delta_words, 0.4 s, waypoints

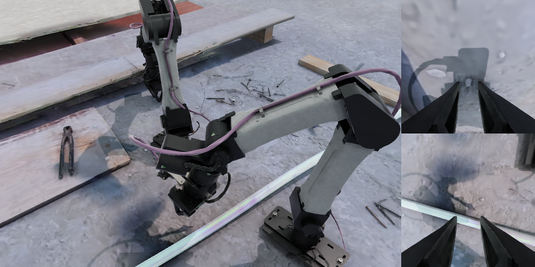R -35 614 468, -29 94 17, 65 6 76, 39. L -173 698 1062, 0 100 1, 55 1 -83, 31. Camera 713, 0 64 77, 100 0 0

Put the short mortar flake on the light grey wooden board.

R tipaway 0 open 1 L right 2 down 18 near 6 tipnear 3 cw 1 tipright 1 close 5
